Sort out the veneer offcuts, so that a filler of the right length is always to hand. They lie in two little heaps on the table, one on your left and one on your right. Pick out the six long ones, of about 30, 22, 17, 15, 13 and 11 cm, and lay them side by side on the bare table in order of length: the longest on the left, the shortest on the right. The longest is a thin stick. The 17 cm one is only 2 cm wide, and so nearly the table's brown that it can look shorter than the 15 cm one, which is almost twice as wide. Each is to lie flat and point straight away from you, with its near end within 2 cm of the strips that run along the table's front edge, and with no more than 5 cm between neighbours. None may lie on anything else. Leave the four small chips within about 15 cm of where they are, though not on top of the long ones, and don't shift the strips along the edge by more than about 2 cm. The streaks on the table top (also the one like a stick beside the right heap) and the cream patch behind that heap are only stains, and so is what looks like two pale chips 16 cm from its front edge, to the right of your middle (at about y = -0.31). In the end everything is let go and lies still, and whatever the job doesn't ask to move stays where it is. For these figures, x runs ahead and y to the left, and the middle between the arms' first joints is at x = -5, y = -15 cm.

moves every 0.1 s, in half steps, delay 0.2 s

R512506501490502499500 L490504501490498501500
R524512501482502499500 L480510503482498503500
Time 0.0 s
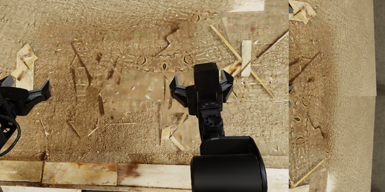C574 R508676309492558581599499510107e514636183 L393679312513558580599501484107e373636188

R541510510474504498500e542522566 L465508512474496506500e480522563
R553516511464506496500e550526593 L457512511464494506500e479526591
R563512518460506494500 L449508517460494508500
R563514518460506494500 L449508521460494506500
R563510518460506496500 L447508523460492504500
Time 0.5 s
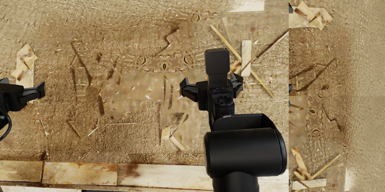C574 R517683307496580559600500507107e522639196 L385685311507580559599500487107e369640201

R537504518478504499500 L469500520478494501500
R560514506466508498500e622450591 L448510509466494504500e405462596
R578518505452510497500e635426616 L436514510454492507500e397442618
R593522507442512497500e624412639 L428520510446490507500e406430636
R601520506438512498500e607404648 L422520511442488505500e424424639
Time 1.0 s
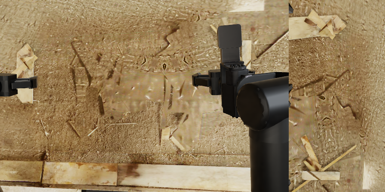C574 R524687309498592539600500505107e536635219 L378688313504593537600500490107e359637225

R609518508438514498500e583398647 L418518511442488505500e442420634
R593510511454512497500e553416615 L435512512458490506500e462434600
R561504510474508496500e524444573 L461506510478496505500
R518502505490502499500 L488504501490500501500
R506500502 L494500502
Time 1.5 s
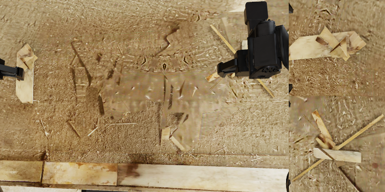C574 R540692310499600503600501498107e552620241 L366692315501600503600500497107e347625247

hold
hold
hold
R505506516502502500491
R508512530506504500491
R509518554510506499476
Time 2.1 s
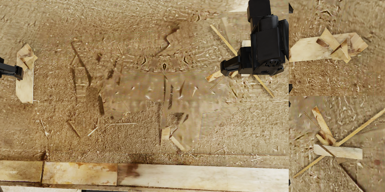C574 R542692311499600500600501497106e553617245 L365692315500600500600500497107e347623250

R512526567512506499481e502474534
R513526577514506499468e498470542
R527528577514506495478
R518532575512506497472
R514536571512506497482
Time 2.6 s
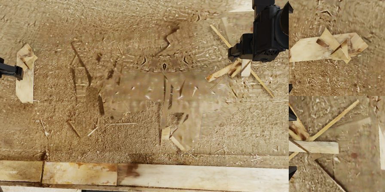C574 R546700328501599512600501491065e550614254 L365692315500600500600500497107e347623250

R509532552508504500487
R506530532502502500495
R503516516
R498502506
hold
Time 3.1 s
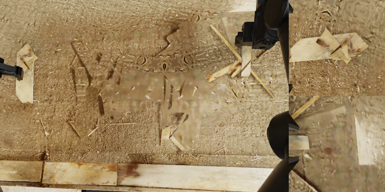C574 R548707339502598517599500488046e543612263 L365692315500600500600500497107e347623250

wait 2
R500506502
R500512502
R498512500
R498512500
R500514500
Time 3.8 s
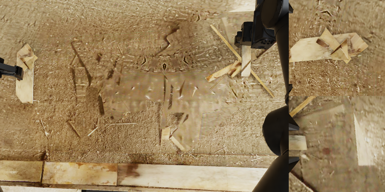C574 R549709340502598518599500488046e542612264 L365692315500600500600500497107e347623250

R498514500
R498510500
R498508500
R500508500
R500508500
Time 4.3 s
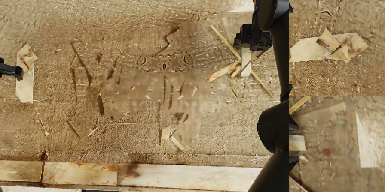C574 R549712340502598518599500488046e540612266 L365692315500600500600500497107e347623250

R498508502
R498508502
R500500500
R500500500
hold
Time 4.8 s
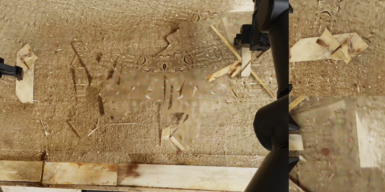C574 R549713340502598518599500488046e539612266 L365692315500600500600500497107e347623250

hold
R498500500500500500482
R498498500500500500482
R500498498500500500475
R502502496500500500483
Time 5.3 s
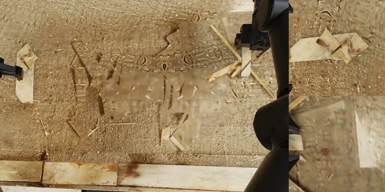C574 R549712340502598518599500488037e539612267 L365692315500600500600500497107e347623250

R502500496500500500488
R502498498500500500489
R502488498498500500489
R500478500
R500462506
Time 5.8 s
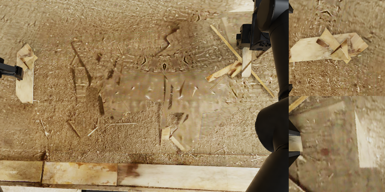C574 R549712339502599517599500488028e540612266 L365692315500600500600500497107e347623250

R500456504
R500472502
R498490502
hold
hold
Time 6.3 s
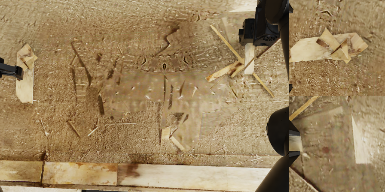C574 R549705340502598517599500488028e544611263 L365692315500600500600500497107e347623250

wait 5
R481492485 L505506512500514502490
R462484470 L510512525500526502490
R433486448 L515516547500544504474
R412490431 L517522559502560506479
R397500418500496502490 L522524571502572506467e507420586
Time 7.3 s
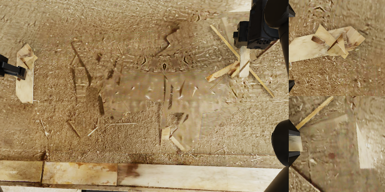C574 R543702336503598517599499488028e546614258 L367695318500600500599499485096e347619255

R393506416500494502490 L523528581502582508477e517418587
R389508416500494504490 L519534583503588510470e533430582
R389508414 L515540583503588510480e546448573
R391506414500496502490 L514542561500562508485e553478553
R389506414500494502490 L504540538498530508494
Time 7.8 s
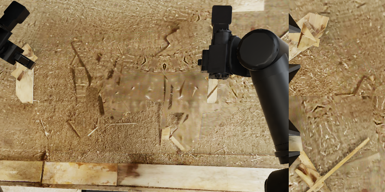C574 R516701314502598518600500491028e543628237 L374703336500600504574503433047e351607271

R389506414500494502490 L501524516500508504500
R387506413498494502490 L502506504
R387504415
R387504416500496502490
R399524424500494504490
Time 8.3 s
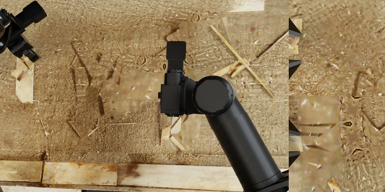C574 R492702296502598518600499494028e536636223 L374708341497600504565505424041e358605277

R412544431498496504490
R443548455
R466544474
R492526492
R496508494
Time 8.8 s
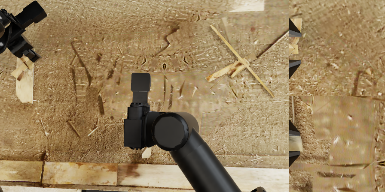C574 R472710281500598518600501497028e526641213 L374708341497600504565505424041e358605277

R498500500500500500514
R498500500500500500513
R498500500500500500510
hold
hold
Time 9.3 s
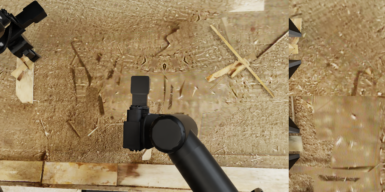C574 R471712280500598518600501497038e525641213 L374708341497600504565505424041e358605277

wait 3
L500506500
L500512500
L500512498
L502512498
L502514500
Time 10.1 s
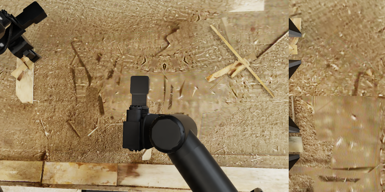C574 R471712280500598518600501497039e525641213 L374709341497600504565505424041e358606277

L502510500
L502508498
L502510498
L502512498
L502510498
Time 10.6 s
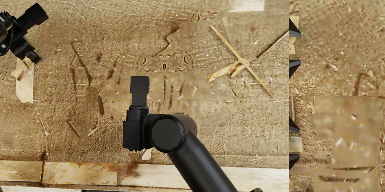C574 R471712280500598518600501497039e525641213 L374711341497600504565505424041e360607277

L502510500
L502510500
L500500500
L500500500
hold
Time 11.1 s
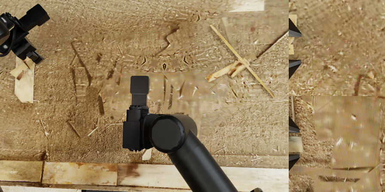C574 R471712280500598518600501497039e525641213 L374713341497600504565505424041e361608277

hold
L500500500500500500481
L500498500500500500481
L502498498500500500472
L502500494498500500481
L500500496498498500489
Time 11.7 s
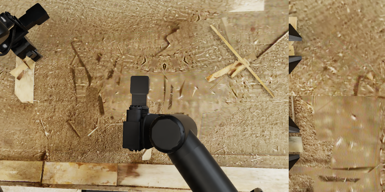C574 R471712280500598518600501497039e525641213 L374712342497600505565506424019e360607277

L500500496500498500491
L504492498506500506491
L506482500515500511491
L528480500521500517490
L542486498523500519490
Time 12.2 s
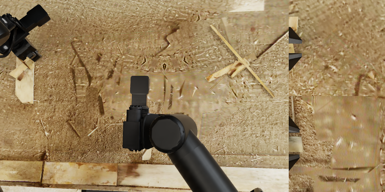C574 R471712280500598518600501497039e525641213 L374711341493599508565511425018e360608276

L542494496515502509490
L534496496512502507490
L524494501515500511490
L532496496511500509490
L524496499508500508490
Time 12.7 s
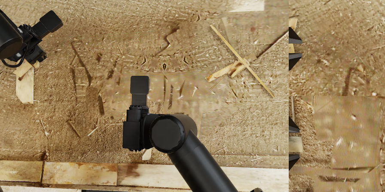C574 R471712280500598518600501497039e525641213 L380708341480595525562532428018e359612273

L520496501508500504490
L512496503515500511490
L508496506523500519490
L508500506521500517490
L500500506517500513490e512512495
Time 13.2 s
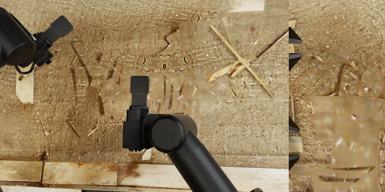C574 R471712280500598518600501497039e525641213 L384707342468587538556550434018e363617271

L494498508513500509490e506502502
L494498506506500506490
L496496504
hold
L502496502
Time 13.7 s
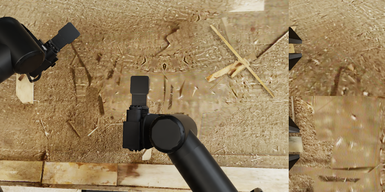C574 R471712280500598518600501497039e525641213 L384707343462581545553559439018e365620269

L502496502
L502498502
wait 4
L498498502515500513490
L496496504530500526490
L502508494528500526490
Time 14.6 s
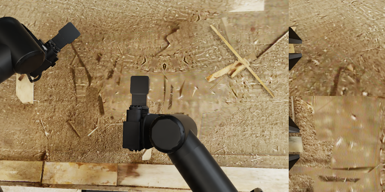C574 R471712280500598518600501497039e525641213 L383705345458576550550565443018e367622268

L498506496527500524490
L498506496515500513490
L500508494
hold
hold
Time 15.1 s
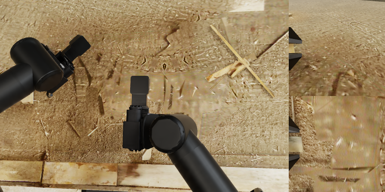C574 R471712280500598518600501497039e525641213 L383706344448558562538581456018e372628263

hold
R510476503 L489492515496500496490
R523450509500498500500 L478484529491500490490
R568452528498488500500 L483474521475498477490
R607464542496478498500 L502472500458500466490
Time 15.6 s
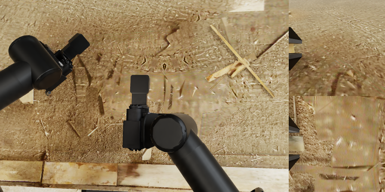C574 R472709280500598517600501497039e527640214 L382706345449561561540579453018e371626265

R636480558496474496500 L537468482462494466490
R638492556496472496500 L560472464468486470490
R644496558494474494495 L599490442477480475490
R642496556494474494495 L608496436487476483490e567540488
R642494558494472494494e572418568 L621512415487472481490e569540482
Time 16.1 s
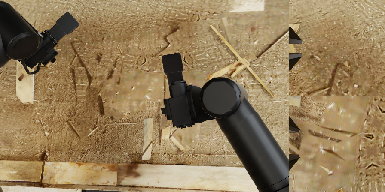C574 R499703290496599511598502520038e545630226 L390701340466588534561548437018e368619271

R639494554494472494500e570406566 L609508419487472485490
R641494554496470492495 L613508419487472485490
R637494550494470492500 L619510415487472483490
R633498546494472492500 L615512413487472481490e500502498
R631502546494474492500 L615510415489472481490e462474530
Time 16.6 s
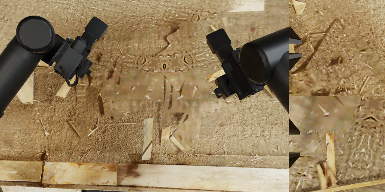C574 R535704304496600504588502547030e560611241 L422701320473595517582532453018e385629266

R592516529496484494500 L597508418494476492490e472474532
R557526517498494496500 L603510412494480492490
R522520503 L607506418495478488490
R506506500 L613504417495476484490
L613504415495478482490
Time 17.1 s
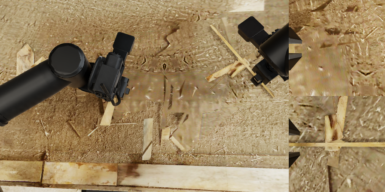C574 R556707311500600500582500557030e562603248 L452702300485599505596515475018e388630265

L613504415495478482490
L604524422495480484490e550516471
L594542428495482486490e551508479
L550550457500492496490
L525548475
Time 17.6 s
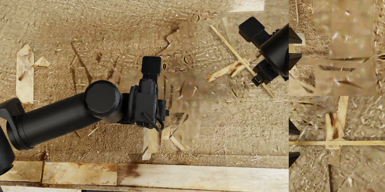C574 R556707311500600500582500558030e562603248 L478705283499600500600501493018e398634259

L504528494e503466550
L491508511504504508490
L498502502500502504514
L500502498498500502513
L500502498498500502510
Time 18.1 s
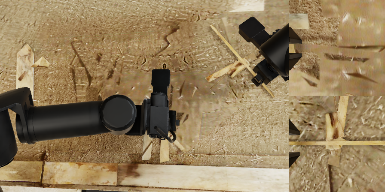C574 R555707311500600500582500558030e562603248 L483712278501600501600499495019e403630263

hold
hold
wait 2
R500506500 L498500500
R500512500
R500514498
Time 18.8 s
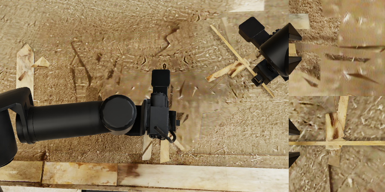C574 R555707311499600500582500557030e562603248 L483712278501600500600499495029e403630263

R502514498
R502516498
R502514498
R502512496
R502510498
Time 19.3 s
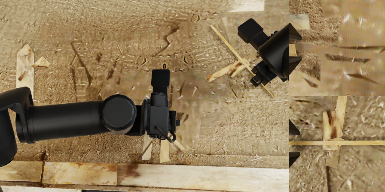C574 R555711312499600500582500557030e560605249 L482712278500600500600500495029e403630263

R502512498
R502510498
R502510498
R502510498
R502510498
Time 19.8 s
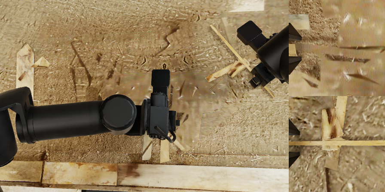C574 R555713312499600500582500557030e560606249 L482712278500600500600500495029e403630263

R500500500
R500500500
hold
hold
R502500500500502500480
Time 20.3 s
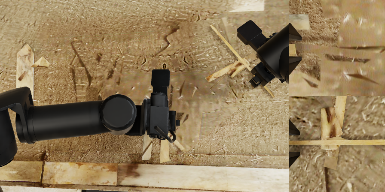C574 R555713312499600500582500557029e559606250 L482712278500600500600500495029e403630263

R502500500500502500480
R502500500500500500477
R502500498500500500488
R502498498500500500495
R504496498500500500495
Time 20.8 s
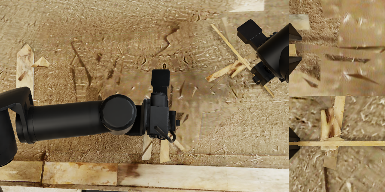C574 R555713312499600500582501557006e559606250 L482712278500600500600500495029e403630263

R502488498500500500495
R500478500
R500464502
R500454504
R500470506
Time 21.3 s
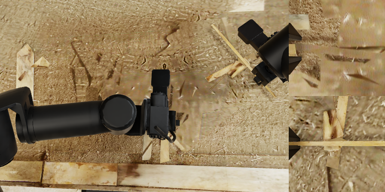C574 R555710311499600500582501557006e561605249 L482712278500600500600500495029e403630263

R498488506
hold
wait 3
R474490494 L492478502
R449482487 L480456505
R410484475500504502495 L445450521502498496505
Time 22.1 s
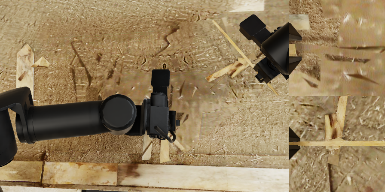C574 R555705312499600500582500557006e562603248 L482711278500600500600500495029e401630264

R386486465500510500495 L412458531502496496505
R366494462500512502495 L384480539500494500510
R364500462500516504495 L384490539500496498508e391470514
R361504458498518504495 L378498541500496498511e392464510
R361506456498520506495 L374498541502498500507
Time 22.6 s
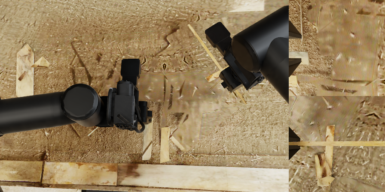C574 R530701304501600501587498550006e557611246 L462703283501600499600499497037e381627266

R363504456498520504495 L376498539502496500510
R353506451498522502495 L378496541502496500507
R345506447498522502495 L378496541500496500511
R344508443496522502495e455530489 L376498541500494500508
R352506445496518504495e462520496 L374498541502494500511
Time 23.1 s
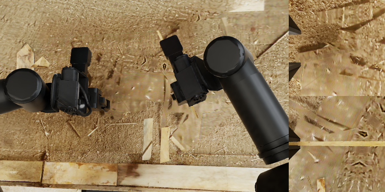C574 R494701295501600502595499532006e539630240 L426704294501600499600499500053e354617265

R371502453498514500495 L374498541502496502507
R363502452498514502495 L374498543502496502510
R361504450498516502495 L372498546502494500507e456472475
R363502454498516500495e456500539 L370498544500494500511e464476474
R367500458500514500495e449494551 L372500540500494500508
